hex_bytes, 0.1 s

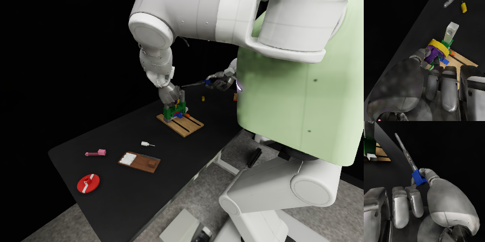R 157 415 1024, -100 0 -5, -1 -99 13, 20, tips -43 -82 195, -42 -110 196, -24 -79 96, -4 -83 91, 16 -88 80. L -60 413 806, 18 51 84, 48 70 -53, 17, tips -42 81 194, -42 107 195, -25 76 99, -5 79 94, 14 82 85. Camera 564, 0 57 82, 100 0 0

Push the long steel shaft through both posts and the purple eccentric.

85C8058088188827ABFFF800800800800800800800800800800800800800800800800800800800800800FFF800800800800800800800800800800800800800800800
